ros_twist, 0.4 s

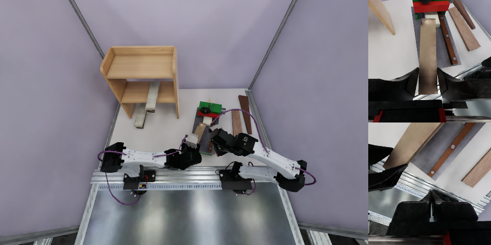R 104 -163 194, 42 24 -87, 44 -90 -4, 0. L 141 -35 158, 82 -38 -44, -40 -92 6, 50. Camera -180 11 964, 52 1 -85, -1 -100 -1

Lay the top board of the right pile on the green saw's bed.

right_twist: {linear: {x: -0.001, y: 0.004, z: -0.004}, angular: {x: 0.00, y: 0.00, z: 0.01}}
right_gripper: {position: 0.000}
left_twist: {linear: {x: 0.012, y: -0.026, z: -0.028}, angular: {x: 0.07, y: 0.01, z: -0.04}}
left_gripper: {position: 0.040}
